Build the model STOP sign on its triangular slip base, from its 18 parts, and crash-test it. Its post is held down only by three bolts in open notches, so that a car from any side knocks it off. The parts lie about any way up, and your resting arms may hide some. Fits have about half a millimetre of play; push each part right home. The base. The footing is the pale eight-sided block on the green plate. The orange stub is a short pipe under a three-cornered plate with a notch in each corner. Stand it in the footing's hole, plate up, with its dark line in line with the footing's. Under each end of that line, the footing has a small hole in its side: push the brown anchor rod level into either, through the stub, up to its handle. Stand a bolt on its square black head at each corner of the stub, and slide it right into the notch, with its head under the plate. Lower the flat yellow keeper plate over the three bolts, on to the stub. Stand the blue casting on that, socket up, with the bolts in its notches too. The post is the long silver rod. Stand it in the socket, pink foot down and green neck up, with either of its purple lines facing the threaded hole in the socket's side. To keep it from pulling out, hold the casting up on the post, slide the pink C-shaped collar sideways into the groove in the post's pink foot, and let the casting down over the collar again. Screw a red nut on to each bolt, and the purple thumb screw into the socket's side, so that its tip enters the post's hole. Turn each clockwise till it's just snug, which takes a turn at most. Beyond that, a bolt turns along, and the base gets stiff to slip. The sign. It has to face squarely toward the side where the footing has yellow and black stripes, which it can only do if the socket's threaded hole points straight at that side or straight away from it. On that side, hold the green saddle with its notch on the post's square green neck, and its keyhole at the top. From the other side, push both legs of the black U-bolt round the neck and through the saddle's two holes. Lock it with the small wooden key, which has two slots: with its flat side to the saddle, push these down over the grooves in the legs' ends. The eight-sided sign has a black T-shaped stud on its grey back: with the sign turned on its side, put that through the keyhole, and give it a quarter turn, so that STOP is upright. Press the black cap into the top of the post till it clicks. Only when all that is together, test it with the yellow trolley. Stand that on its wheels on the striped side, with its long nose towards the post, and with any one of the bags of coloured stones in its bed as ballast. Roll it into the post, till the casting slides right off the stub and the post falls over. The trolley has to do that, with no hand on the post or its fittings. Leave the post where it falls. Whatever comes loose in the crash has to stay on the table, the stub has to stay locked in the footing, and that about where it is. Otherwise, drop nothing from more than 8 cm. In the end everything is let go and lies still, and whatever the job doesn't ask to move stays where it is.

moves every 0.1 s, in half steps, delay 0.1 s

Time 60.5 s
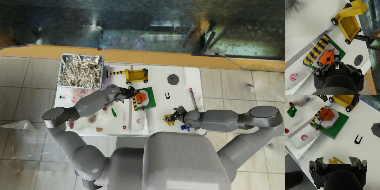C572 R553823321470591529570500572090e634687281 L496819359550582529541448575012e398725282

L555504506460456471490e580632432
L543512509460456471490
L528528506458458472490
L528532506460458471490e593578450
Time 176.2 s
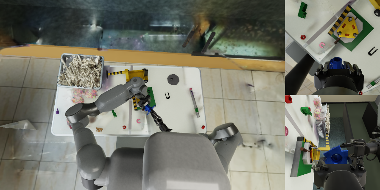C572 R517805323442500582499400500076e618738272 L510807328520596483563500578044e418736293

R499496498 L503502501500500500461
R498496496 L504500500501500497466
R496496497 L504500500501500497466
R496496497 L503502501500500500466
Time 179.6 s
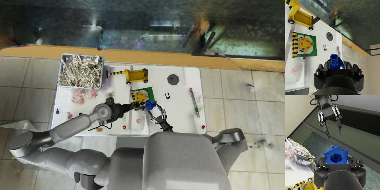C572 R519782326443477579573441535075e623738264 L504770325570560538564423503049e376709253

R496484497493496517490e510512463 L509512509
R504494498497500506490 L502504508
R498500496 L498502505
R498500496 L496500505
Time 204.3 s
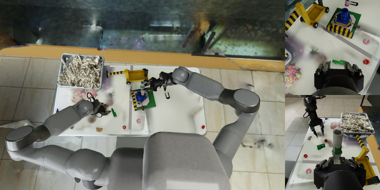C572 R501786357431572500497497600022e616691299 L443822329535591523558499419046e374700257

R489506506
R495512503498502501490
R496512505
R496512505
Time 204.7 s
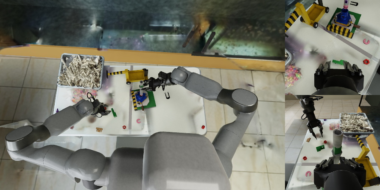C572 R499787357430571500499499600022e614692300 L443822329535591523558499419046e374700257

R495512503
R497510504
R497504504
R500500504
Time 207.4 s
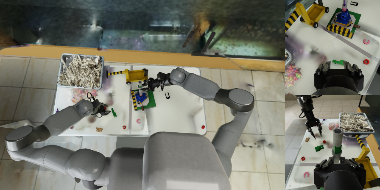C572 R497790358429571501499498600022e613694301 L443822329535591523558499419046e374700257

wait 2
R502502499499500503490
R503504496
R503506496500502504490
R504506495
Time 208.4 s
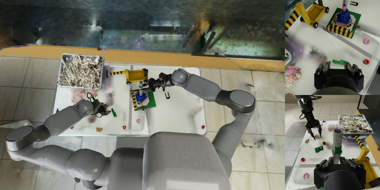C572 R498790358427568501500498600022e614696300 L443822329535591523558499419046e374700257

R500500500500500500490
hold
hold
R500500500
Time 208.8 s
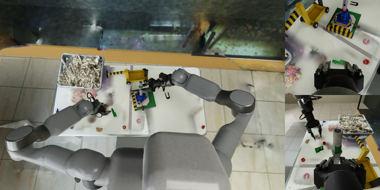C572 R498790358427568501500498600022e614696300 L443822329535591523558499419046e374700257

R500498500
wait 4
R499500498
R498502496
R498504496
R498506496498500501490
R500510496
R500512496
R500500500
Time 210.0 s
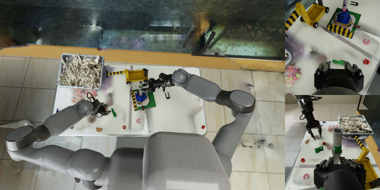C572 R498790358426567501500498600022e614696300 L443822329535591523558499419046e374700257

R500500500500500500490
hold
hold
hold
hold
R500498500
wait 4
R500502500
R499504498
R501506497
R501508497498500501490
R501512497
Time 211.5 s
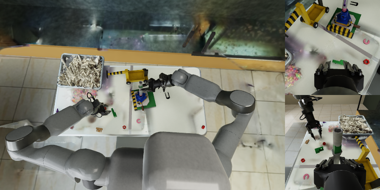C572 R498790358426567501500498600022e614696300 L443822329535591523558499419046e374700257

R500500500
hold
hold
hold
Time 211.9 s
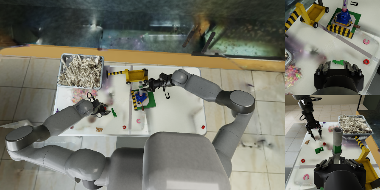C572 R498790358426567501500498600022e614696300 L443822329535591523558499419046e374700257

hold
hold
R500498500
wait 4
R500494500502500504490
R499490498502498504490
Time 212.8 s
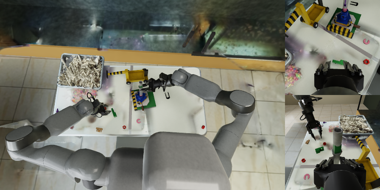C572 R498790358426567501500499600022e614696300 L443822329535591523558499419046e374700257

R501496497
hold
hold
hold
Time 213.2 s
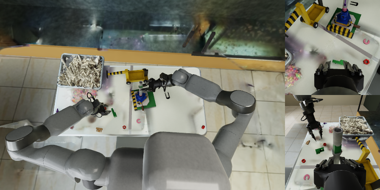C572 R498789357425566501499498600022e615696299 L443822329535591523558499419046e374700257

R501498497
R501500497
R501504497
R500506500
R502508499
R502508499
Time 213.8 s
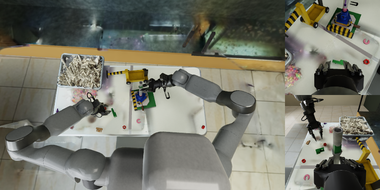C572 R498790357425566501499498600022e615696299 L443822329535591523558499419046e374700257

R500510500
R500510500
R500514500
R500518500
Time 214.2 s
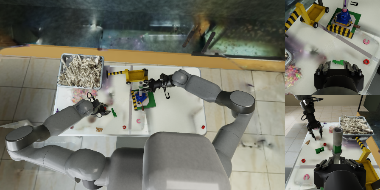C572 R498790357425566501499498600022e615697299 L443822329535591523558499419046e374700257

R502518499
R502518499
R502518499
R501520497
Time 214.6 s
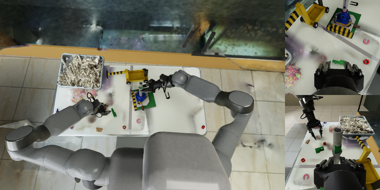C572 R498793357425566501499498600022e614698299 L443822329535591523558499419046e374700257

R499520498
R500520500
R502518499
R502518499
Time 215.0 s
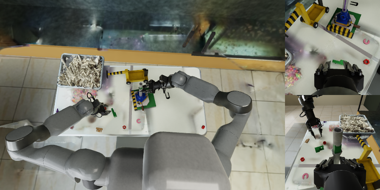C572 R498796357425566501499498600022e613700300 L443822329535591523558499419046e374700257

R501518497
R501518497
R499518498
R500520500
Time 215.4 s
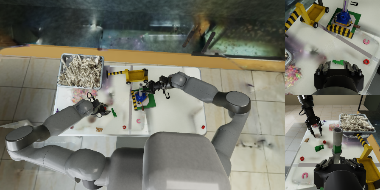C572 R498798357425566501499498600022e613701300 L443822329535591523558499419046e374700257

R501518497
R501518497
R500520500
R502520499
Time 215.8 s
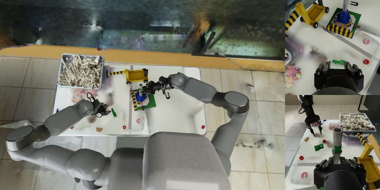C572 R498801357425566501499498600022e612702300 L443822329535591523558499419046e374700257

R501512497
R501506497
R499504498
R499504498
R499504498
R502504499
R502504499
hold
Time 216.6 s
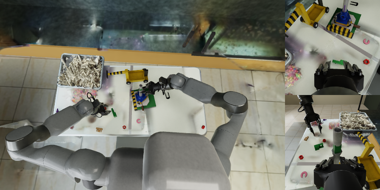C572 R498802357425566501499498600022e611703300 L443822329535591523558499419046e374700257

hold
R500502500
R500504500
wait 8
R501502497
R503500496498500501490
R503498496
R504498495
R503498496
R503498496
hold
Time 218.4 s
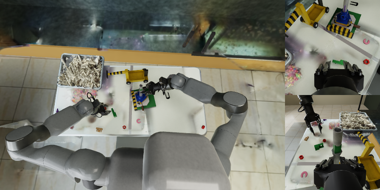C572 R498803357425566500499498600022e611703300 L443822329535591523558499419046e374700257

hold
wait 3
R500498500500500500523 L543524482505510484500
R498498501500500500523 L584548463513522469500
R523480501500500500521 L597568439511528465500
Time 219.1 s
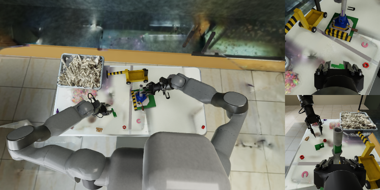C572 R498803356425566500499499600030e612703300 L450824328544586526554498416046e375702258

R548462502500502500508 L592568443511528465500
R571478490499514494500 L591566451513528464500
R578502473496524488500 L589568450514528466500
R589532441491534482500 L586570449513526469500
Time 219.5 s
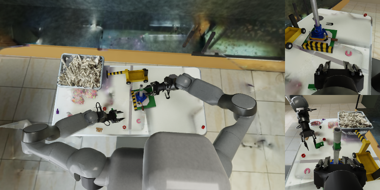C572 R508799355427568504505500600044e620699295 L472835318571567522533496406046e381714264

R600546428491542478500 L586568453512526467500e568590544
R602554414489544479500 L564558471508516480500e559568535
R601556412489546479500 L538548491503506496500
R601558412488546477500 L521526502
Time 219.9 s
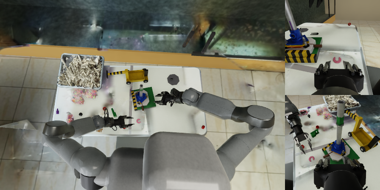C572 R528808342442579520535502594044e633697281 L488846310585551515518498402046e392730271

R598558411488546477500e536498443 L519514502
R587552419488540481500e525498458 L504508500
R579548426488534481500 L502504499
R554532452493524486500
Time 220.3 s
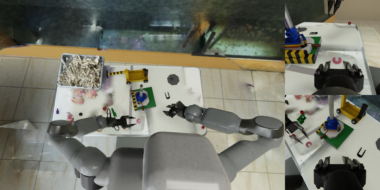C572 R547818327462588529562501578044e640697270 L492849311585551515518498402046e395732272

R531522464495514491500
R514512484498508496500 Le499508489
R506508490 Le499508489
R503502496
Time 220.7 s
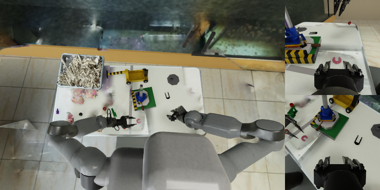C572 R553822322470591530570499572044e641698267 L492849311585551514518498402046e395733271

hold
hold
hold
hold
hold
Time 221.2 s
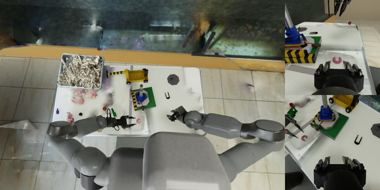C572 R553822321470591530570499572044e641698267 L491849311585551515518498402046e395733271

hold
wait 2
L503504501
L508508503501500497500
L513508503
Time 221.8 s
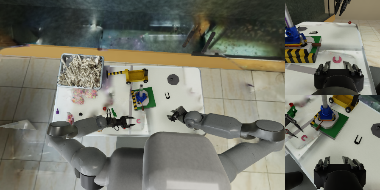C572 R553822321470591530570499572044e641698267 L491849311585551515518498402046e395734270

L514508502
L513506503
L515504503
L511504503
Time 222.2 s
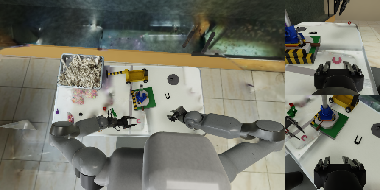C572 R553822321470591530570499572044e641698267 L494851311585550514518498402046e397735271

L508502503
L506502503e503510489
L508502503e503510489
L510502502
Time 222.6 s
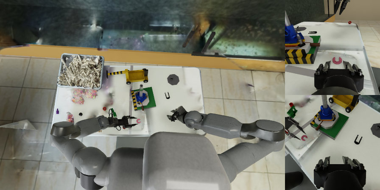C572 R553822321470591530570499572044e641698267 L495852311585550515518498402046e397737270

L510502502
L505502502
hold
L502500499500500500460
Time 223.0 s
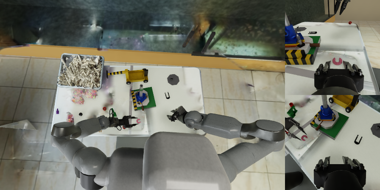C572 R553822321470591530570499572044e641698267 L496852312585550515518498402046e398738270

L502500499500500500460
L502500499500502500465
L502500499500502500466
L502500499500500500466
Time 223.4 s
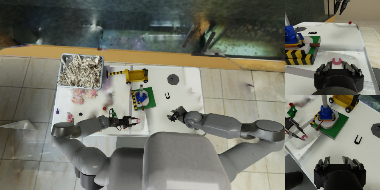C572 R553822321470591530570499572044e641698267 L496852312585550515518498402035e398738270

hold
hold
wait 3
R466496531502476508500 L497468504
R432490560504452516500 L495436507
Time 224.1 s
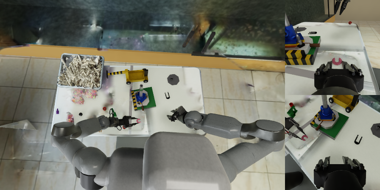C572 R551822321468590528567501574044e640698269 L496851311585550514518498402035e397737270

R425486590509446518500 L484422547502498499490
R423486591509446518500 L478426575501496497490
R424488589508446516500 L465432597504494498490
R422488590508446516500 L456438602504494498490
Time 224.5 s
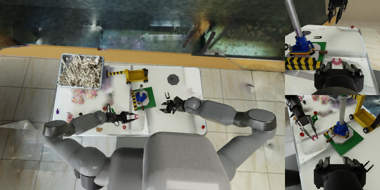C572 R535820335446583515534505594044e632698281 L491839320585551515519497402035e392729271

R420488589509446518500 L455440604504494498490
R418488590509444518500 L451440606503492501490
R418492585508446516505e373530590 L455446595503492501490
R417494583507450514505e353544582 L461450585504494498490
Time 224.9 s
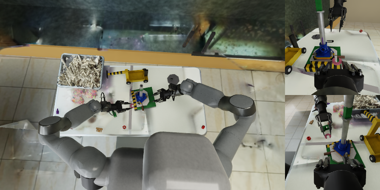C572 R519816350433574494494502600045e615701297 L482828338584550519523498403035e390723273

R430512552505468509500 L473466561e501480520
R441526526504486503500 L480478544e502484517
R462526500 L493490517
R475516499 L497494508
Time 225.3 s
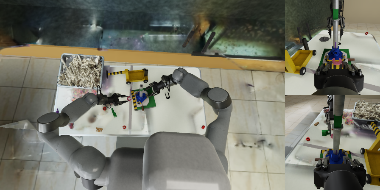C572 R507819358431571483474499597048e597708307 L477822349584550521525499403035e390720276

R488506502 L502496504
R495500503 L502496504
R497498504 L500494504
R498498505 L500496504
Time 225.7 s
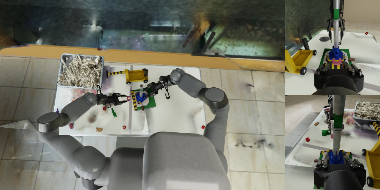C572 R505820358432571482474499596048e594710307 L477822349584550521525499403035e390720276

R497498504 L502498504
R497498504
hold
hold
